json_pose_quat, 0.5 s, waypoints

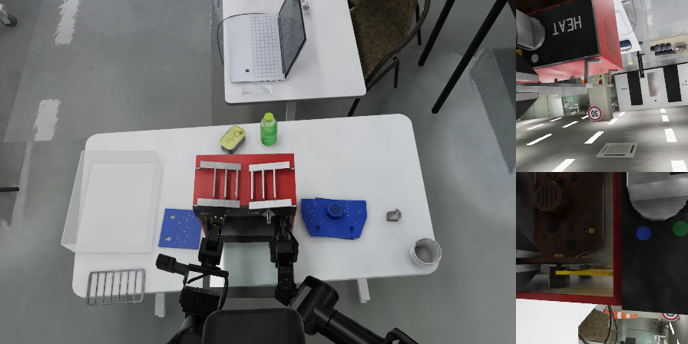R 482 -92 137, 99 -4 -13, -4 -100 0, 6. L 443 79 314, 98 -21 -1, -2 -14 99, 12. Camera 49 -25 1329, 45 0 -89, -5 -100 -2
{"right": {"position": [0.482, -0.092, 0.137], "rotation": [0.013, 0.753, -0.015, 0.658], "gripper": 0.006}, "left": {"position": [0.443, 0.079, 0.314], "rotation": [0.515, 0.585, 0.405, 0.478], "gripper": 0.012}}

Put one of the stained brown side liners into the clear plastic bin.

{"right": {"position": [0.482, -0.084, 0.140], "rotation": [0.012, 0.752, -0.016, 0.659], "gripper": 0.000}, "left": {"position": [0.434, 0.081, 0.313], "rotation": [0.514, 0.587, 0.405, 0.477], "gripper": 0.011}}
